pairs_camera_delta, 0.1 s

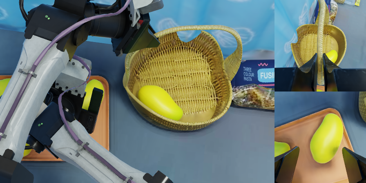R -141 23 1016, 22 -43 88, 94 34 -7, 86. L 32 -101 877, 89 5 45, 17 88 -44, 9. Camera 1047, 0 -33 -94

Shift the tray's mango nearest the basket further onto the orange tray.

R: position x=+6 y=-2 z=-2 rotation rx=+3.1 ry=+1.7 rz=+6.4 grip=+1 | L: position x=+0 y=+0 z=+0 rotation rx=+0.0 ry=-0.1 rz=+0.0 grip=-9
